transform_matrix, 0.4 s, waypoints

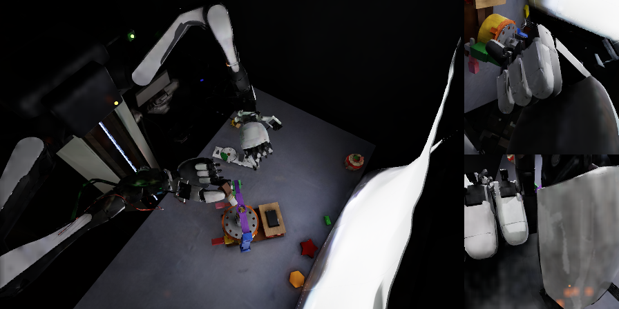R 400 34 315, 97 5 23, -5 -91 40, 20, tips 9 93 77, 10 47 82, 20 74 15, 38 74 5, 55 71 -2. L 388 237 148, 17 -37 -91, 61 -69 39, 30, tips 22 -99 76, 22 -42 76, 18 -72 14, 37 -71 3, 52 -70 -7. Camera 555 -161 951, -28 41 -87, 83 56 0
right matrix: -0.234 -0.047 0.971 0.400 0.400 -0.915 0.052 0.034 0.886 0.401 0.233 0.315; gripper: 0.020; thumb: 0.009 0.093 0.077; index: 0.010 0.047 0.082; middle: 0.020 0.074 0.015; ring: 0.038 0.074 0.005; little: 0.055 0.071 -0.002
left matrix: 0.773 0.612 0.166 0.388 0.624 -0.688 -0.370 0.237 -0.113 0.390 -0.914 0.148; gripper: 0.030; thumb: 0.022 -0.099 0.076; index: 0.022 -0.042 0.076; middle: 0.018 -0.072 0.014; ring: 0.037 -0.071 0.003; little: 0.052 -0.070 -0.007

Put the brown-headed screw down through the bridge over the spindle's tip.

right matrix: 0.149 -0.069 0.986 0.427 0.198 -0.975 -0.098 0.040 0.969 0.210 -0.132 0.308; gripper: 0.000
left matrix: 0.773 0.612 0.166 0.387 0.624 -0.688 -0.370 0.237 -0.113 0.389 -0.914 0.148; gripper: 0.035; thumb: 0.022 -0.098 0.076; little: 0.052 -0.070 -0.006
